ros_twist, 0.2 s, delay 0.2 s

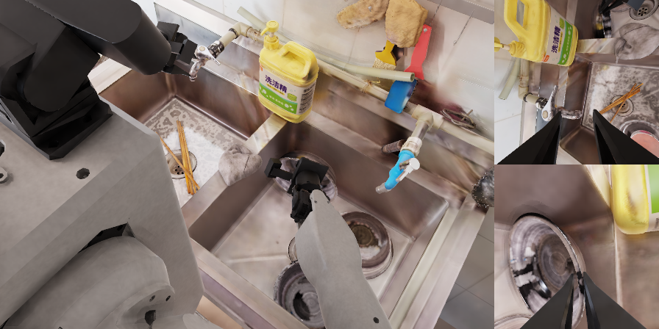R 574 -44 200, 76 45 -47, 53 -1 84, 12. L 481 242 448, 55 -30 -78, -84 -14 -53, 38. Camera 17 -264 1041, 45 33 -83, 60 -80 0

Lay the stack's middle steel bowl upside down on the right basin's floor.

right_twist: {linear: {x: -0.110, y: -0.018, z: -0.030}, angular: {x: -0.05, y: 0.30, z: -0.01}}
right_gripper: {position: 0.021}
left_twist: {linear: {x: 0.000, y: 0.000, z: 0.000}, angular: {x: 0.00, y: 0.00, z: 0.00}}
left_gripper: {position: 0.040}
